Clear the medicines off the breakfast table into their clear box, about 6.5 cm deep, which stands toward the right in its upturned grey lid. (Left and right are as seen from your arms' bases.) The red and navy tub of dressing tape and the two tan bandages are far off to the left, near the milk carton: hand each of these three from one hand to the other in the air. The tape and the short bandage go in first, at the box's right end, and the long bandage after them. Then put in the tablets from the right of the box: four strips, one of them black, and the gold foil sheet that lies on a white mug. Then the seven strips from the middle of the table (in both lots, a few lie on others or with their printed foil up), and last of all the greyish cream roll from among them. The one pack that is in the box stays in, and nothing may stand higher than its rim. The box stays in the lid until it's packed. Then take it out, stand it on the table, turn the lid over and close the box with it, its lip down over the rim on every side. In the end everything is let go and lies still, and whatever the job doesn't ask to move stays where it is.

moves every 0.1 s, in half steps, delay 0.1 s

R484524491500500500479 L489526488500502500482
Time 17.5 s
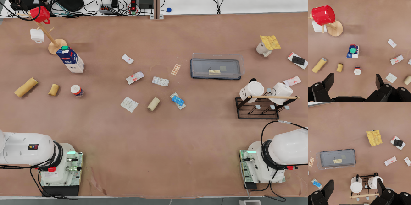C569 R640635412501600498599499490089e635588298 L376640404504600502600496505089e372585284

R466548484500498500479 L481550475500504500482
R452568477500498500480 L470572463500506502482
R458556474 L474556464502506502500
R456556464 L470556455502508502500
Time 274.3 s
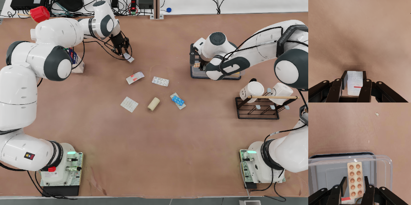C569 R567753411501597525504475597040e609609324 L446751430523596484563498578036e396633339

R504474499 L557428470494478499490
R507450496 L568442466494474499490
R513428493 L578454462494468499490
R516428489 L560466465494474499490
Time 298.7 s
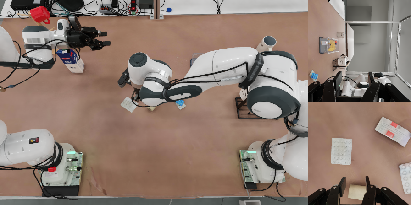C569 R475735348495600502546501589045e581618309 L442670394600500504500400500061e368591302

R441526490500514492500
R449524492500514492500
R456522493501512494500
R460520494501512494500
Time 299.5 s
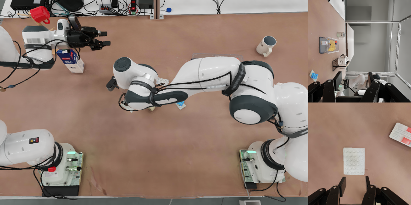C569 R464738343498600499551502586045e572629308 L443670394600500504500400500061e368591302

R476516495501510494500
R479516496501508496500
R485516497501508496500
R489514498501508496500
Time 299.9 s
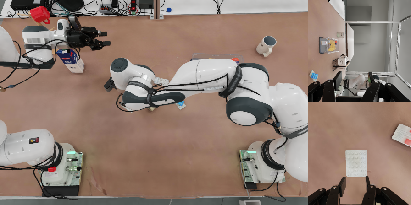C569 R461739342498600499552502585045e570631308 L443670394600500504500400500061e368591302

R494512501503508495500
R496510501503506495500
R496510501503506495500
R496510499501504496500
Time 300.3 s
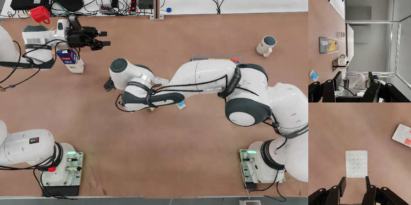C569 R461739342499600499553501585045e570632308 L443670394600500504500400500061e368591302

R493508497
R496506499
R498502502
hold
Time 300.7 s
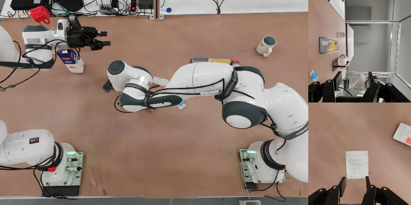C569 R460740342501600500555500584045e568634307 L443670394600500504500400500061e368591302

R502498502
R502498500
R504498497
hold
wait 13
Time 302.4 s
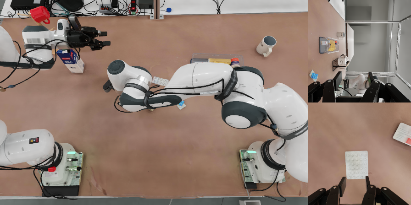C569 R460741342501600500555500584045e568635307 L443670394600500504500400500061e368591302

hold
hold
hold
hold
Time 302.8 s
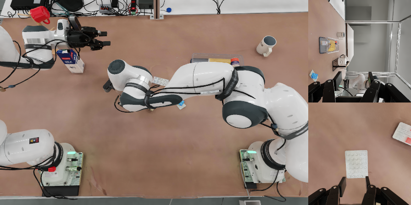C569 R461740342501600500555500584045e568634307 L443670394600500504500400500061e368591302

hold
hold
R487528507500500500540
R480550510500500500540
R478558513500500502540
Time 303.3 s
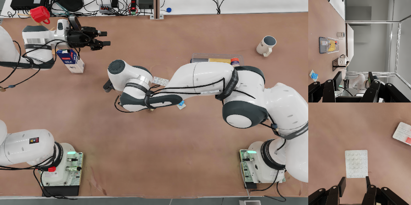C569 R461741342501600499555500584052e568635307 L443670394600500504500400500061e368591302

R471566516500500502528
R467564519503500504516
R465556519
R467544519
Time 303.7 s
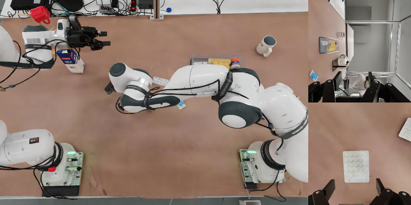C569 R461748342501600498555501584086e567639308 L443670394600500504500400500061e368591302

R471536516
R472532514
R476530511
R476526511
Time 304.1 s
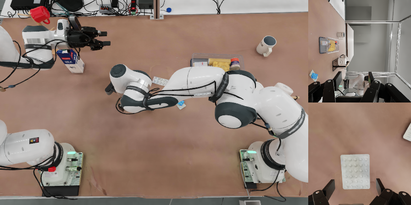C569 R459753343501600497555502584086e566643309 L443670394600500504500400500061e368591302

R478528511
R478528513
R480530512
R480528514506498501500
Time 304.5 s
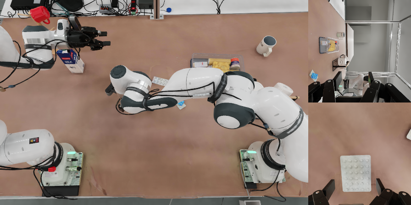C569 R459755342501600497555502584086e565645309 L443670394600500504500400500061e368591302

R480522514506498501500
R480518514506500501500
R480514512506500501500
R480512512506500501500
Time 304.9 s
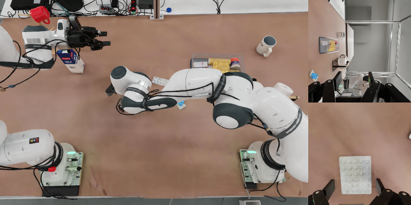C569 R459757343501600497555502584086e565646309 L443670394600500504500400500061e368591302

R482510512506500501500
R484502511
R486494513
R492488512
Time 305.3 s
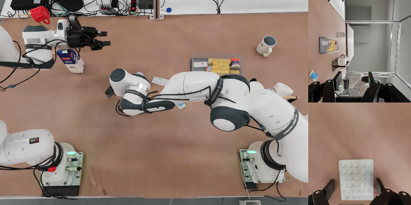C569 R457759343501600499554501584086e564650308 L443670394600500504500400500061e368591302

R498488509
R503492505
R506496501
R506500499
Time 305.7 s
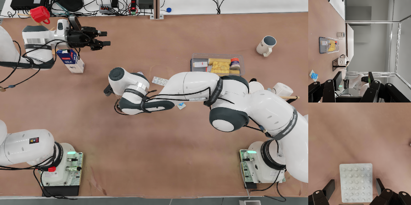C569 R456758344500600500554500584086e563651307 L443670394600500504500400500061e368591302

R506500499
R506500499
R504500499
R504500499
R504500499
R504500499
R504500497
R504500497
R504500497
hold
